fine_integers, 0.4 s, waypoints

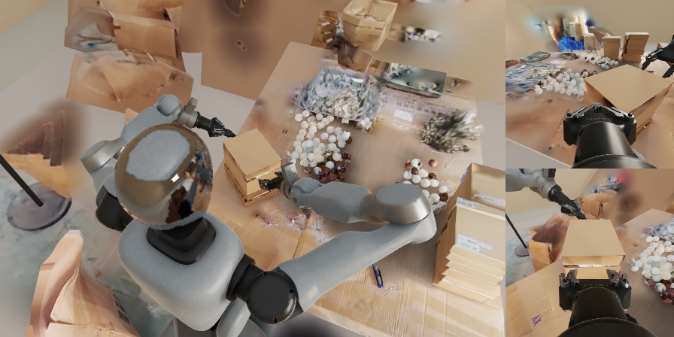R 486 70 208, 40 68 -61, 86 -50 0, 71. L 598 293 210, 42 -77 -48, -88 -48 0, 0. Camera -228 -316 1273, 53 33 -78, 53 -85 0
48573,6958,20798,-21553,-12370,-10514,7120,59831,29289,20975,20007,-11886,11947,0

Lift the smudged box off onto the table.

48801,7011,20899,-21551,-12374,-10515,7004,60506,28780,21101,19991,-12164,11866,0
